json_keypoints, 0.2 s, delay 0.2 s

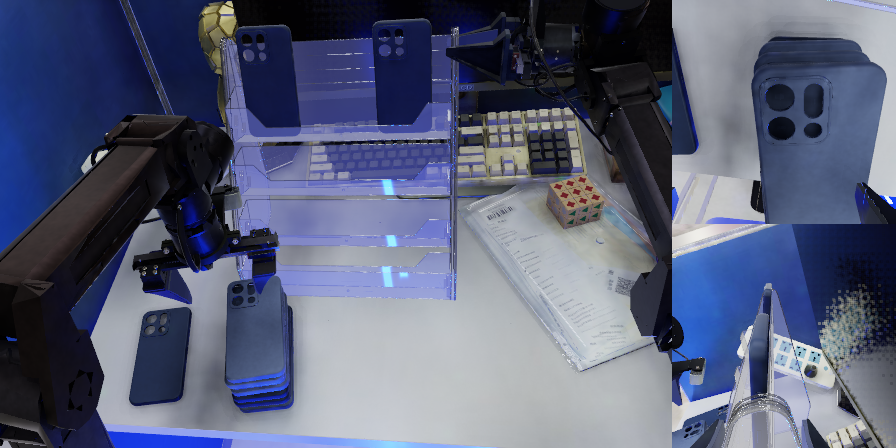R 577 -31 301, 6 100 4, 95 -4 -30, 41. L 320 263 138, -1 0 -100, 16 -99 0, 87. Camera -121 2 766, 65 15 -74, 9 -99 -12
{"right": {"points": [570.4, -150.8, 295.7, 548.4, -29.8, 310.3, 606.5, -32.4, 291.8]}, "left": {"points": [320.9, 262.9, 257.9, 328.6, 209.8, 138.0, 311.2, 315.3, 137.8]}}

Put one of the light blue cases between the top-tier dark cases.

{"right": {"points": [570.4, -150.8, 295.6, 555.7, -30.2, 307.8, 599.1, -32.1, 294.0]}, "left": {"points": [319.9, 247.6, 255.5, 328.3, 194.2, 135.6, 309.5, 300.3, 135.4]}}
